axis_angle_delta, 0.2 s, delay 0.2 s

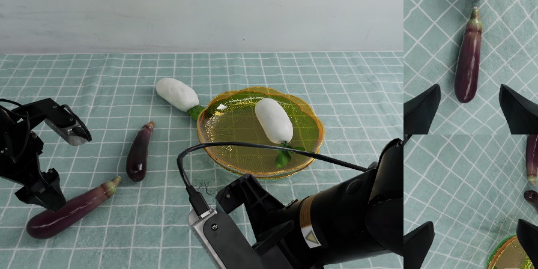R 175 -4 142, 24 39 -89, 71 56 44, 101. L 301 288 98, 1 -18 -98, -70 -70 12, 73. Camera 1 46 521, 70 0 -71, 0 -100 -1

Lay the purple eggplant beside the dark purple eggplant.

right position: -0.3 -1.0 0.2; rotation: -0.13 0.78 -0.62 0.8; gripper: 10.2
left position: -1.0 -0.7 -0.6; rotation: -0.49 0.52 -0.70 1.5; gripper: 7.3
